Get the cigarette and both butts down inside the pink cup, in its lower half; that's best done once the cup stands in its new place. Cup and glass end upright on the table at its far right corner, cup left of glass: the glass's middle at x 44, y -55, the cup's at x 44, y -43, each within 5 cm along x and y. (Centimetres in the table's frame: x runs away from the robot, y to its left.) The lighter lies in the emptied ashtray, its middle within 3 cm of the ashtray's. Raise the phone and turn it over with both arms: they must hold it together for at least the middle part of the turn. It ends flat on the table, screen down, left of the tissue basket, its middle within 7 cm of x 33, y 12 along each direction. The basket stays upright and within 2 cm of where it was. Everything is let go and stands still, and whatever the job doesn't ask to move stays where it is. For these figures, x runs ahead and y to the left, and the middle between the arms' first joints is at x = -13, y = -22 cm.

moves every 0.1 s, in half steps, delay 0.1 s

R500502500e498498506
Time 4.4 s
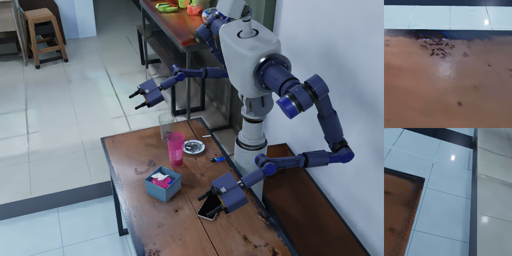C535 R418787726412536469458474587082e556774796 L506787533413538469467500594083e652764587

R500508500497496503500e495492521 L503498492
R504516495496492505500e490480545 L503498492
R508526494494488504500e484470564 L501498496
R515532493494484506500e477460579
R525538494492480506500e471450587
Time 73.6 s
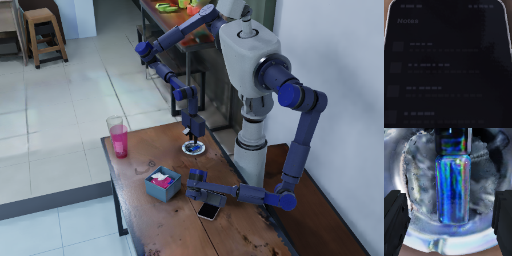C535 R499815676500600500443500582034e446733744 L520821579531570564590500456083e584775530

L498508493
L498508493
L498506495500502500500
L499506497
L500506500
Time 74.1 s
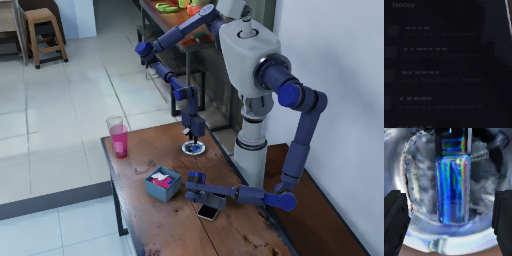C535 R499815676500600500443500582034e446733744 L520823578532570564589500455083e583775530

L500508500
L500508500
L500508500
L500506500
L500506500
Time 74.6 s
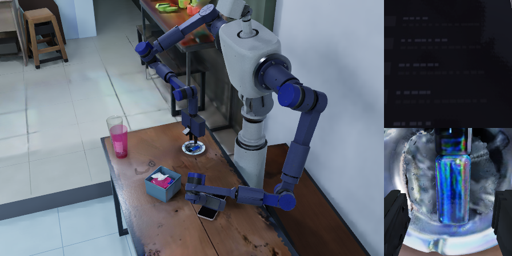C535 R499815676500600500443500582034e446733744 L520824577532571563589500455083e583775530

L500508500
L500508500
L500508500
L500508500
L500508500
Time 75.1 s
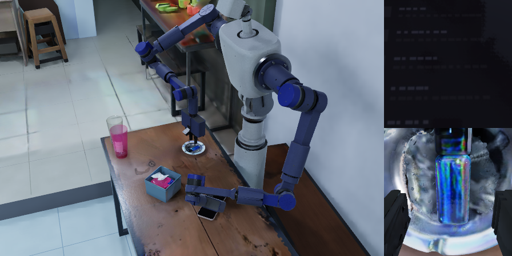C535 R499815676500600500443500582034e446733744 L520826577532571563589500455083e583775530

L500508500
L500508500
L500500500
L500500500
L500500500
L500498500
hold
L500500500500500500460
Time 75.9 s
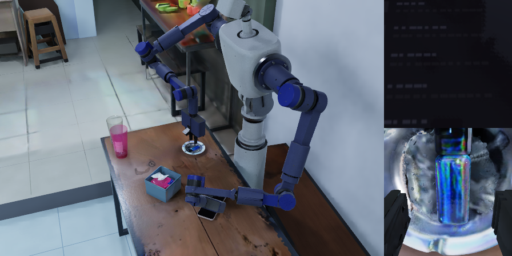C535 R499815676500600500443500582034e446733744 L520827577532571563589500455083e583775530

L500500500500500500460
L500500500500500500460
L500498500500500500460
L500500500500500500460
hold
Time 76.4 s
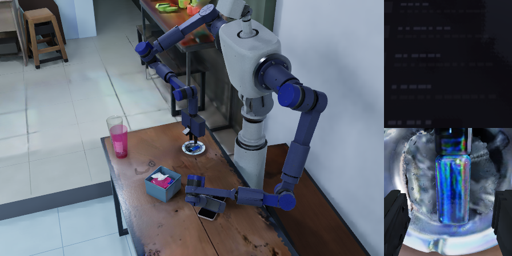C535 R499815676500600500443500582034e446733744 L520827577532571563589500455075e583775530

L500464500
L500430500
L498454499
L499488497
hold
hold
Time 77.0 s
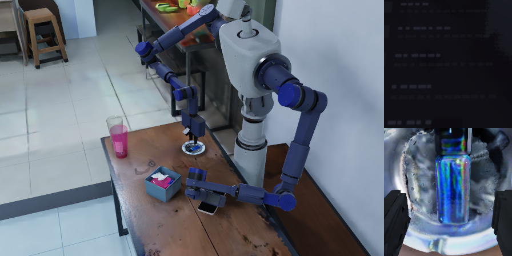C535 R499815676500600500443500582034e446732745 L520819577531571563589500455075e583775529

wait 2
R490480481484496498500 L486478510500492506490
R480460461468494495500 L472456520502484513490
R474452455461494495500 L466448524503482516490
R473452457461494495500 L466448524501482515490
R473452457462494493500 L466448524501482515490
R473452457462494493500 L467446522501482515490
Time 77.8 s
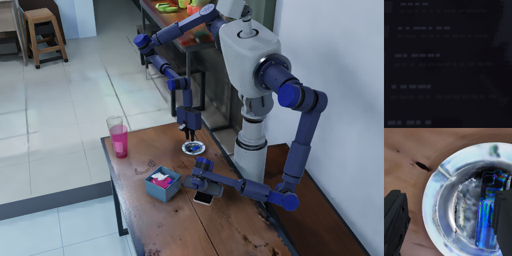C535 R495805666505596472439526575034e443728759 L512807582514573567594511468075e586776530

R473452457464494494500 L467448522501482515490
R475452457464494494500 L466448524501482515490
R475452457462496493500 L466448524501482515490
R475452457462496493500 L465446522500480517490
R475452457462494493500 L467446522502480518490
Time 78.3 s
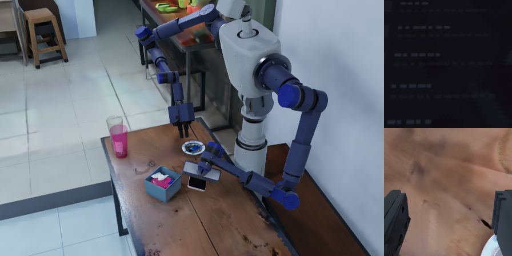C535 R488792653514580441437553557034e443726776 L503793588492573568596524485075e587777534

R475452457462494493500 L466448524503482516490
R475454457464496494500 L466448524501482515490
R475452457464496494500 L467446522501482515490
R475452457462494493500 L465446522501482515490
R475452457463494491500 L464446523501482515490
